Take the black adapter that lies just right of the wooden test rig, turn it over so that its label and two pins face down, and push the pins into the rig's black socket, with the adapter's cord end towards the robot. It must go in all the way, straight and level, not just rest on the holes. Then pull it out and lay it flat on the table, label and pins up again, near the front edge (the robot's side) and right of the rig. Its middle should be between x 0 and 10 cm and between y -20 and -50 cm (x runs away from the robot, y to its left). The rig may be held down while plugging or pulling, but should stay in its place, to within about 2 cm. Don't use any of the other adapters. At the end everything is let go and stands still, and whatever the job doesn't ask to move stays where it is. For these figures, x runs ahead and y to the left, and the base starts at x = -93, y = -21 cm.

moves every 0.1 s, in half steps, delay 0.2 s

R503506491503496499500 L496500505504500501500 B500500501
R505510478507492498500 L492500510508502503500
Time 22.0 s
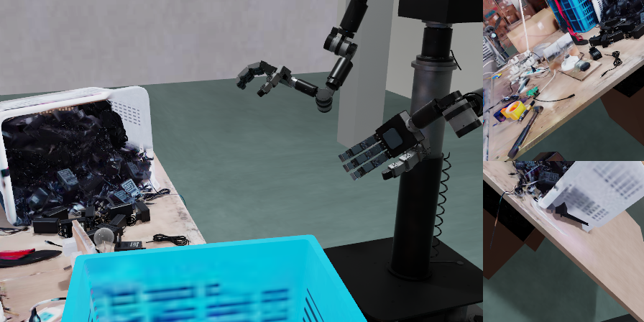C521 R513636825447575460549489414114e618597855 L595646614427532440438506579114e685596632 E500547

R506512475507490498492 L490500511510502501500
R507514473507488498492 L492500512510502501500
R506514475507490498500 L491498509509502503500
R506514475507490498500 L491498509509502503500
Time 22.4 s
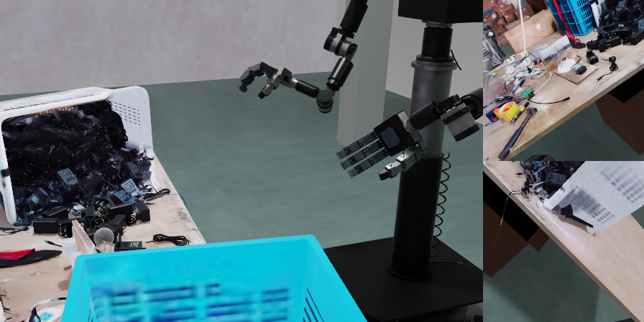C521 R514638822449577461553491415106e618597854 L593647616426535443439500579114e683595631 E500547

R509514473507490498500 L490500511510502501500
R507512479504490499500 L492500510508502501500
R507512479505490497494 L492498510508502503493
R508514475507490498494 L492500510510502501493
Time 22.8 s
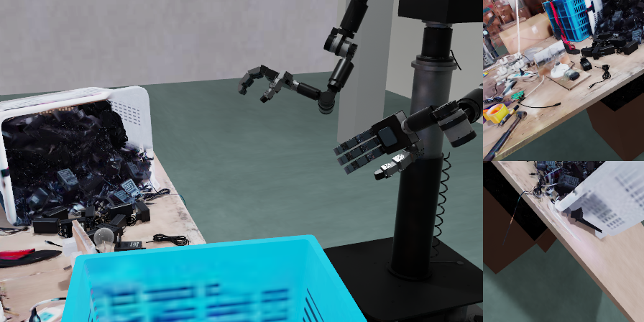C521 R516641817453579461558494419106e618597853 L591646618425538447440493580114e680595630 E500547

R506514475507490498500 L490500511510502501500
R506514475507490498500 L490500511509500503500
R508514475507490498500 L492500510509500503500
R508514475507490498500 L492500512510502501500
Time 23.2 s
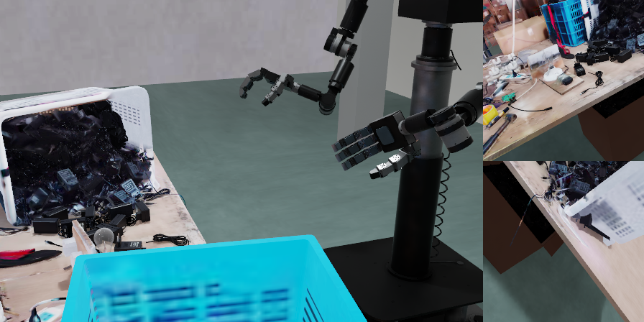C521 R517643812456581461563496422100e618597853 L588646621423541450441486580107e677594629 E500547

R508512477507490498500 L492500510508502501500
R507512479507492498494 L491498508508502503500
R508512477507490498494 L491500509508502503500
R507514473507490498500 L490500511510502501500
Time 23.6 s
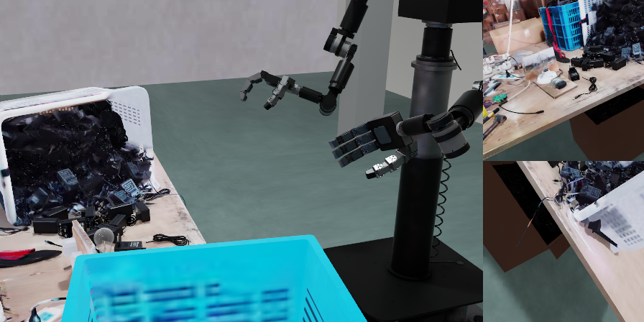C521 R518646807460583462567499426096e617597851 L586647624422544454442479579108e675593629 E500547

R506514475507490498500 L492500512510502501500
R508514475507490498500 L490500511509502503500
R508516475507490498500 L490500511509502503500
R507514479507490498500 L493498508508500501500
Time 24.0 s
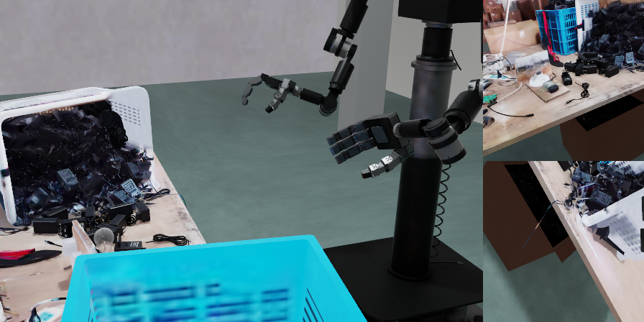C521 R519648802463585464572501430092e617597850 L584647626421546459444472578108e671592628 E500547

R507512479507490498494 L493500508508500501493
R510514476507490498494 L491500509508502503493
R510514476507490498500 L491500509509502503500
R508514475507490498500 L490500511510502501500
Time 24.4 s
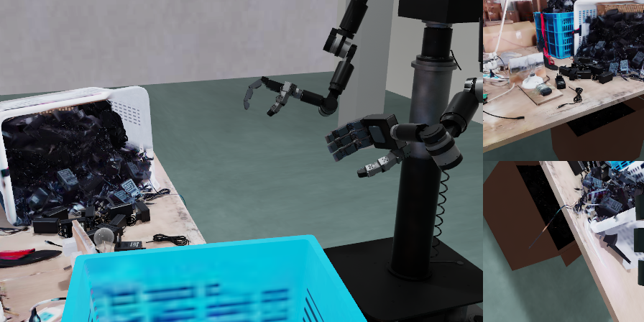C521 R521651797466587465576503435085e616597849 L582647629420547463445466576100e668591626 E500547

R508516475507490498500 L490500511510502501500
R508516475507490498500 L490500511509502503500
R507512479505492497500 L493500508508502501500
R507512479505490497495 L493500508508502501500
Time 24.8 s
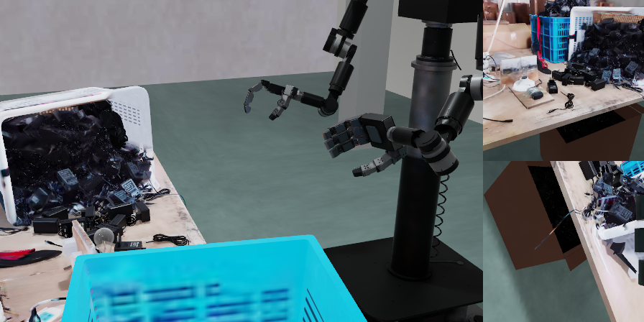C521 R522654792470590467580505440085e616597847 L579647632419549468446459574100e663588624 E500547

R508514477507490498495 L491500509509502503500
R508516475507490498500 L490500511510502501500
R510516476507490498500 L491500509508502501500
R510516476507490498500 L491500509509502503500
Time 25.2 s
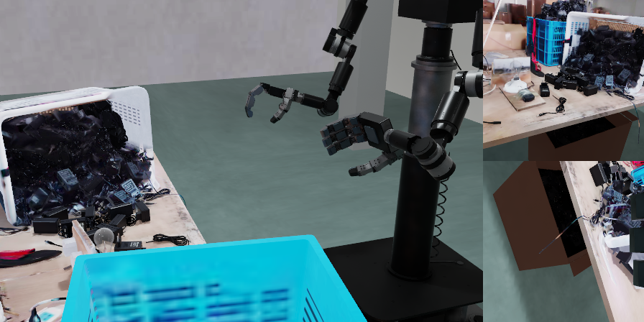C521 R523656787473591469583506445079e615597846 L577647634418550473448453571100e658584621 E500547

R508516475507490498500 L490500511510500501500
R506512481507492498500 L491498508508500501500e468476477
R509512480507490498494 L491500508508502503494e481502487
R509518478507490498494 L491504509508502501494
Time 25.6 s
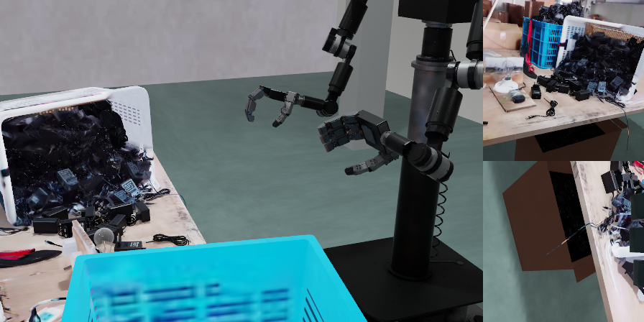C521 R525658782476593472587508451079e614597844 L575646637417550478450447568100e650578616 E500547

R509522480508490496500 L490504511510502501500
R509520478507490498500 L490502511509502503500
R509520480507490498500 L490504511509502503500
R509520480508490496500 L490504511510502501500
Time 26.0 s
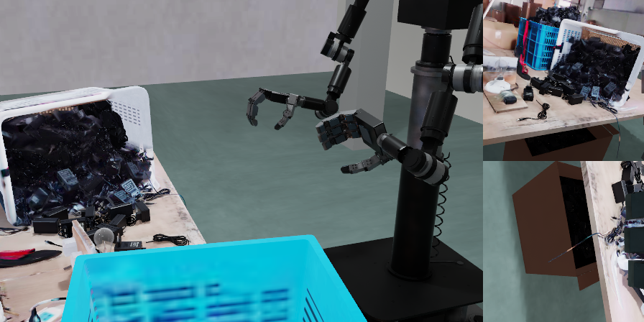C521 R526661776479594474590508457072e614603850 L573646639416551482451442565094e646580614 E500547

R508518482505492497500 L491506508508502501500
R508518482504492499494 L491504508508502503500
R509518480507490498494 L490504511509500503500
R509518478507488498500 L490504511509500503500
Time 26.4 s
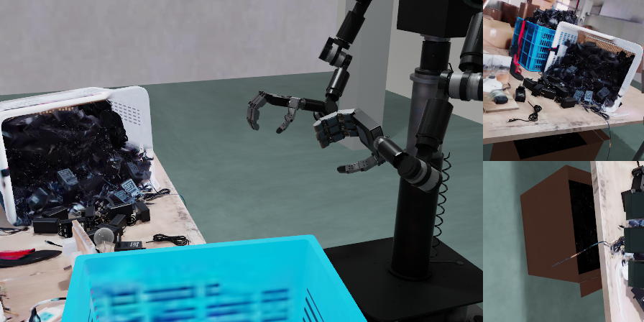C521 R527663771482596477592509463068e612609855 L571646641415551487453437561094e644585614 E500547

R509520478507490498500 L490504511509502503500
R509520478507490498500 L490504511510502501500
R510520476507490498500 L490504511510502501500
R508518484507492498500 L492504510508502503500
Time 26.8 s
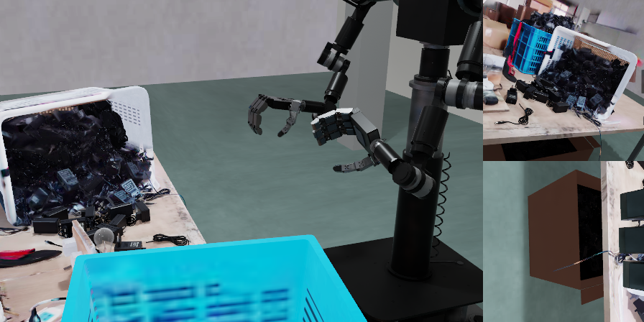C521 R529666766484597480595509470065e611616858 L569647644414550492454431557094e642590614 E500547

R508516482505490497494 L492504510508502503493
R509518480507490498494 L490504511509502503493
R509520478507490498500 L490504511511502504500
R509520478507490498500 L490504511510502501500
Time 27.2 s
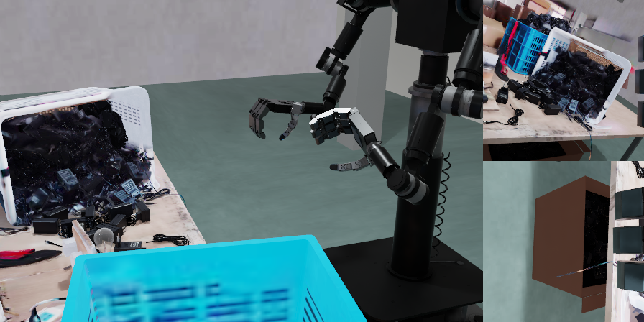C521 R530668762487598483597509476057e610622859 L567646647413549496456427552086e640595615 E500547

R509520478507490498500 L490506511510500501500
R510518476507490498500 L490504511509500503500
R508518482507492498500 L492504510508502503500
R508518482505492497495 L491504509508502503500
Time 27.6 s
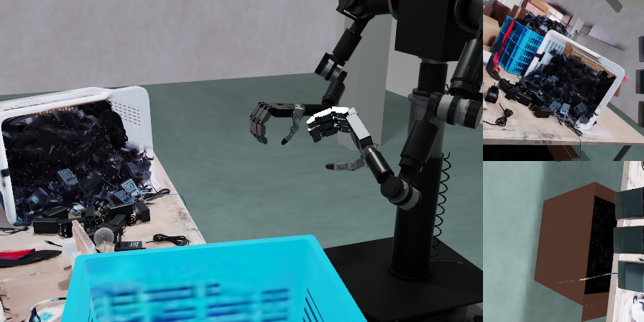C521 R532672757490599487598508483057e609629860 L565647650412548501458422546086e638601616 E500547

R509518478505490497495 L490504511510502501500
R509518478507490498500 L490506511510502501500
R509518478507490498500 L490504511509500503500
R512520477507490498500 L490504511509500503500
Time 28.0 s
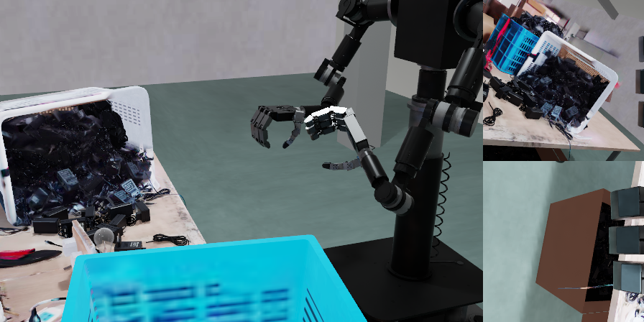C521 R533674752492599491599507489051e608635859 L562647652412547506459419541086e636606617 E500547

R509516478507490498500e503540491 L490506511512502502500e489530501
R509518480505492497500 L492508510510502501500
R509518480505492497494 L491506509508502503494
R511516478507490498494 L490504511509502503494
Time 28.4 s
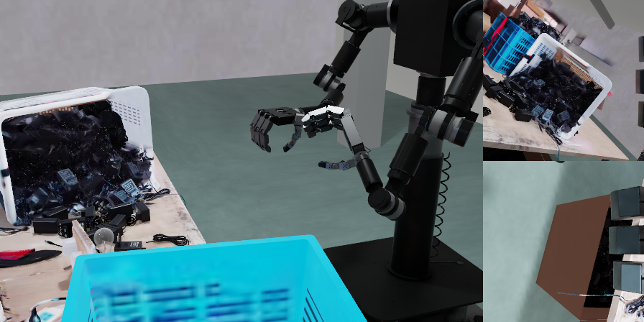C521 R534677748493600495600507495051e608642857 L560646655411545511461415534086e635612618 E500547

R512520477507490498500 L490506511509502503500
R512520477507490498500 L490504511509502503500
R510518476505490497500 L490504511510502501500
R510518476505490497500 L491506509510500501500
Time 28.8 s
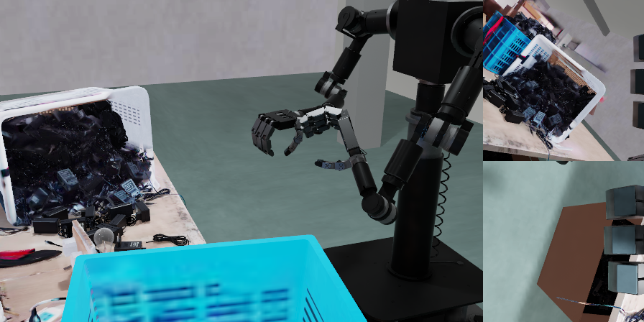C521 R535679743494600500600506501044e610649854 L558647657411542515463412529080e633618620 E500547

R511516478505492497500 L491506509508500503500
R511514480503492497495 L493504508508502503500
R513514481503492497495 L493504508508502503500
R513514481503494497500 L494506506506500502500
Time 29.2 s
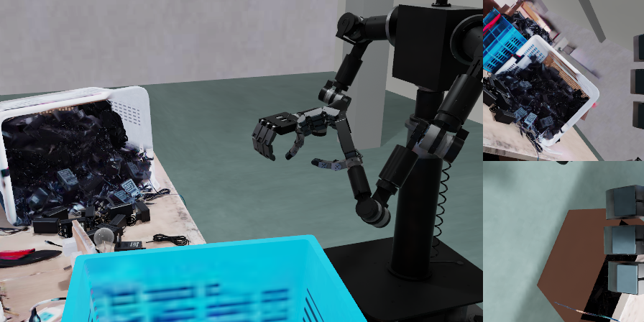C521 R536682739495600504600504508041e613655847 L556647660410540519464409523080e631623622 E500547

R511512480501494496500 L494506506506500502500
R506508487503494499500 L494504506
R506510487 L496506505504500499500
R505508491502496501500 L497504503
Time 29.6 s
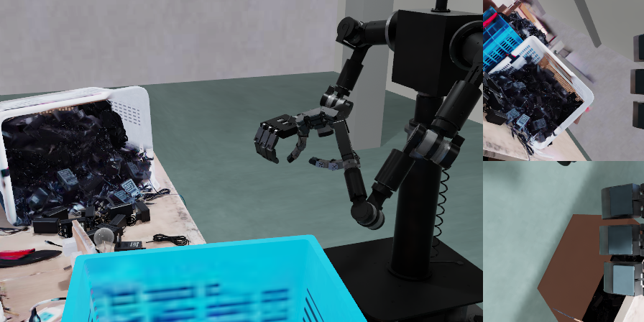C521 R538684735497600506599502512038e614659843 L554647662410538522466408519080e630627623 E500547

R504508493504494501500e468514508 L497504503504500501500
R504508493504496499500e468514508 L497504503504502501500
R499510496503498499500 L495506503504500501500
R502506494 L496504501
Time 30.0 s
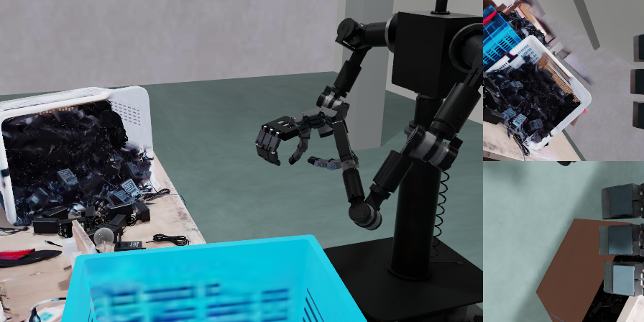C521 R539685733498600508599501515038e610661843 L553647663410537523466407516080e629629624 E500547

R504506495502496501500 L497506501502500501500
R503506497 L497504501
R501506496 L499504502502502501500
R501504496502496501500e484508503 L499506502
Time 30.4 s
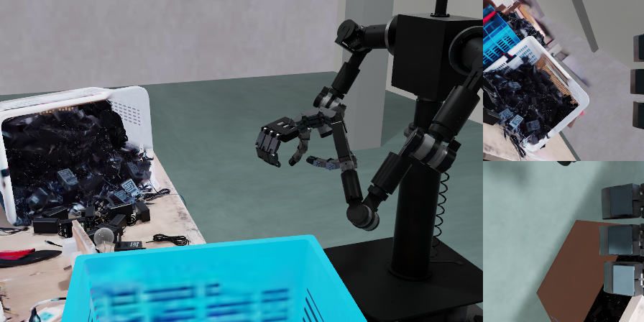C521 R539686731498600509599500516038e607662843 L553646664410536524467407514080e629630625 E500547

R503506497 L497506501502500501500
R503504499
R503504497e486502504 L500506500
R503504497502498501500e482502504 L497506501502500501500
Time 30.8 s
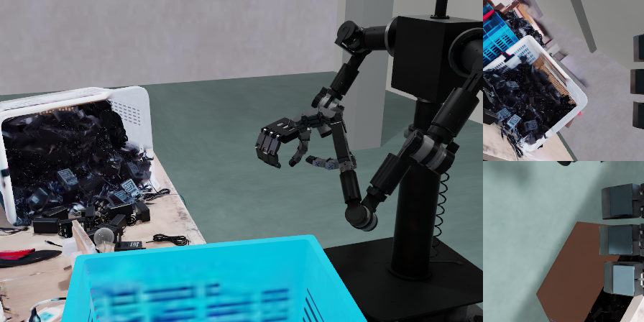C521 R539686731498600509598500518038e605664842 L552646664410535525467406513080e629632625 E500547

R501506498 L497504501
R501508496502498501500 L497504501
R503504497e484500505 L497502501502500501500
R503504499502496501500e481500506
